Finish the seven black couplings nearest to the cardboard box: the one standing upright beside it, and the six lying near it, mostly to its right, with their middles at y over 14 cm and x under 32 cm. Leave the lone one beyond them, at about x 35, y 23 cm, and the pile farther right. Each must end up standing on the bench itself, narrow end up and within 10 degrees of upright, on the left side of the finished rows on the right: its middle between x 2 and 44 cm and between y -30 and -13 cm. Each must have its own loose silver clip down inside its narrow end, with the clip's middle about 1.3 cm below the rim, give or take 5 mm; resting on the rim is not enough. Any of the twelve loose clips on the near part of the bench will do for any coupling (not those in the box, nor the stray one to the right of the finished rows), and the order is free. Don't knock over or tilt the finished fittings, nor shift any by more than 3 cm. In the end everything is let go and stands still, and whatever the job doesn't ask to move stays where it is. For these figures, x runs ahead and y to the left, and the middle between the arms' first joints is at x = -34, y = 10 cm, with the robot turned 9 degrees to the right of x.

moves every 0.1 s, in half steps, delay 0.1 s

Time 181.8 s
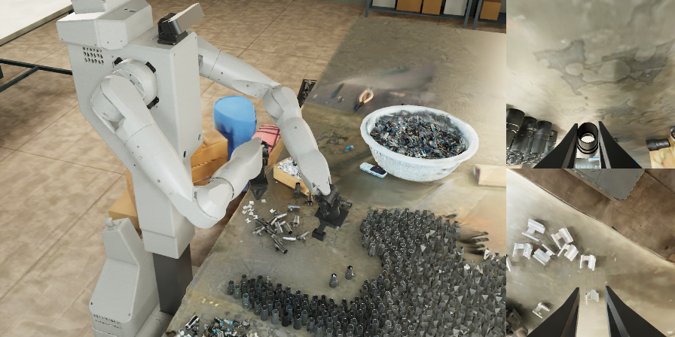C535 R509822669498600500483500599025e466758570 L579819622524591535418499557019e529739700

R512488507501492496500
R510492508501492496500
R511496506501492496500
R507492505501492498500
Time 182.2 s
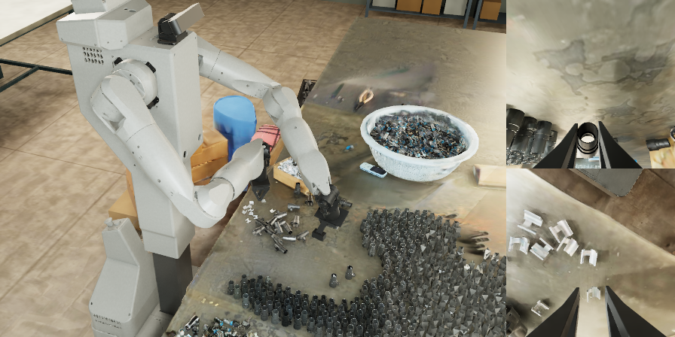C535 R511823669500600500484500599025e466758571 L579819622524591535418499557019e529739700

R504486506501492498500
R503484508501492498500
R503482508501492498500
R504482506501492498500
R502484505501492498500
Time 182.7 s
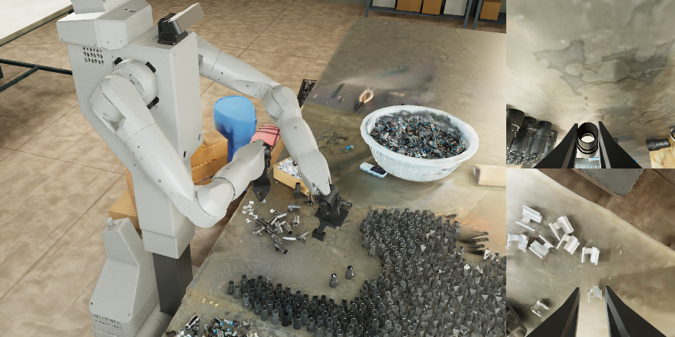C535 R512824668500600499483501599025e466758571 L579819622524591535418499557019e529739700

R502488505
R503490503
R502494501
R500496500
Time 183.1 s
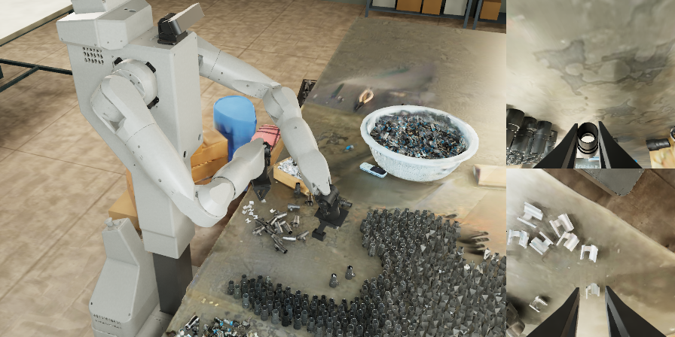C535 R512822669500600499481501598025e467758571 L579819622524591535418499557019e529739700

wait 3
R502510501
R504518501
R504524501
R506526500
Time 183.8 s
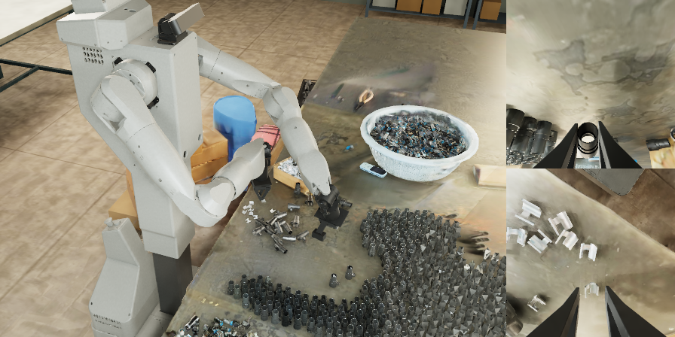C535 R512823669500600500480500598025e467758571 L579819622524591535418499557019e529739700

R503526503
R500526504
R499518504e486516508
R499510502e486514503
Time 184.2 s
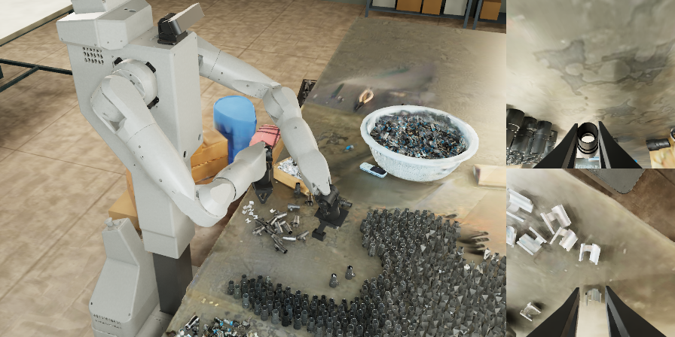C535 R514827669501600499480501598025e466759572 L579819622524591535418499557019e529739700

R497506501502500501495
R498504499500498500495
R498504499500500500494
R500502500500500500494
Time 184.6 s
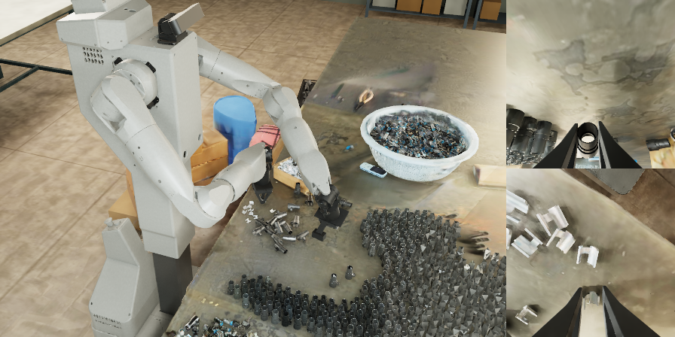C535 R513828670500600500480500598020e465760573 L579819622524591535418499557019e529739700

R498502499500500500494
hold
hold
hold
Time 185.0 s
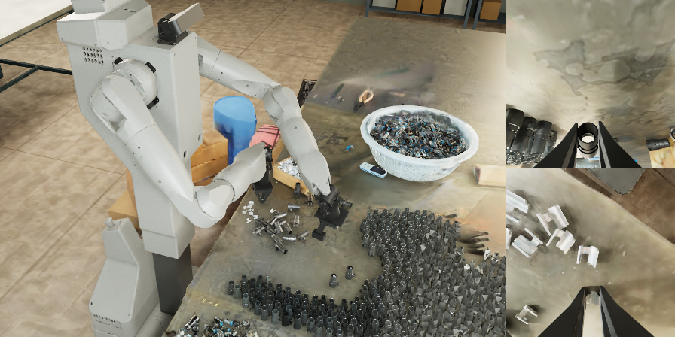C535 R513828670500600500480500598015e465760573 L579819622524591535418499557019e529739700

hold
R500486500500500500495
R500470500500500500495
R500460500500500500495
R504456501503500499507
R507470498
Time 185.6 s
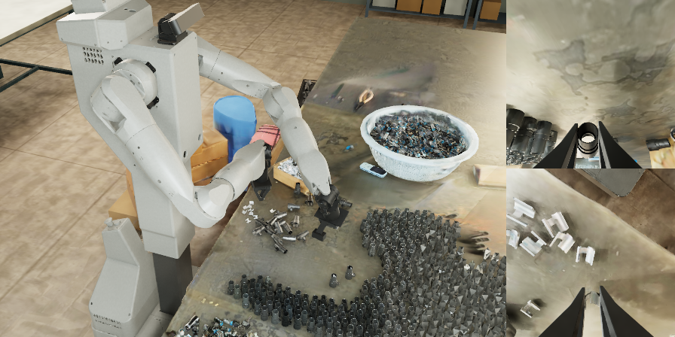C535 R512824670500600500479500598014e466760573 L579819622524591535418499557019e529739700

R506488496
hold
hold
hold
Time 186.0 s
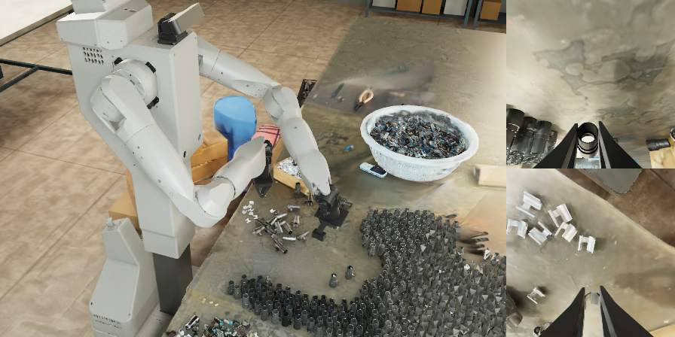C535 R513821670501600501479500598014e466758571 L579819622524591535418499557019e529739700

hold
R502478494506504502500 L496494483486498508500
R506456489511506504500 L493490467473496515500
R513448483522512508500 L491492460467494520500
R517452483530516511500e488476448 L489502466469496520500
R510462478532518512500e476480444 L484508464469496520500
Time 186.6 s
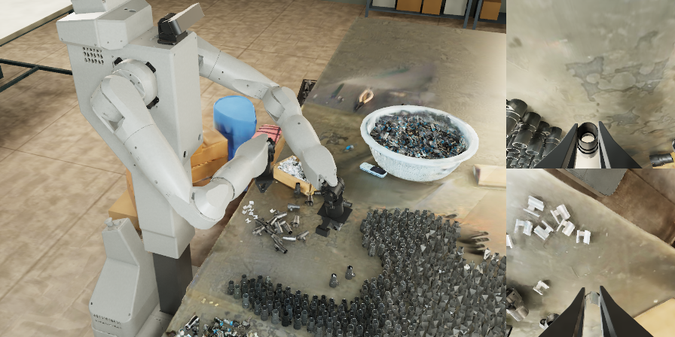C535 R514813670496599513486486598014e465757567 L579815614515597518416503554019e528741701

R507464477530518511500 L480514462468496522500
R510458480532518512500 L480512462466496521500
R504464484534518513500 L482512463466496521500
R501468481534518513500 L486508465467494520500
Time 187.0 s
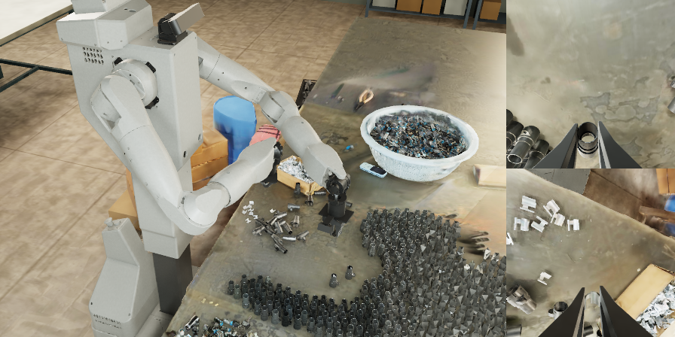C535 R517804666492593537500463593014e459754557 L576815605501600494414504551019e525746703

R498470476533518515500 L486508465469494520500
R498472471534518513500 L483508461467494520500
R501472470532520512500 L483508459468494518500
R498478465532520512500e447494459 L478508455465494519500
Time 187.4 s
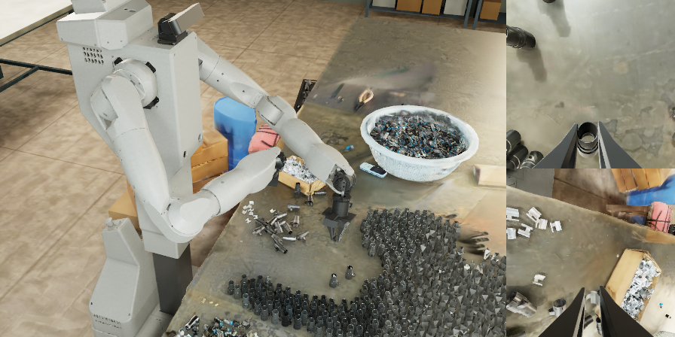C535 R518797663491580559515442580014e450754550 L576814598490595470411505546019e521752703

R499480463532520512500e445494460 L477508453465494519500
R499484457530520511500 L478508455465494519500
R499486457532522512500 L480508458467494520500
R493492457532522512500 L481506459468492518500
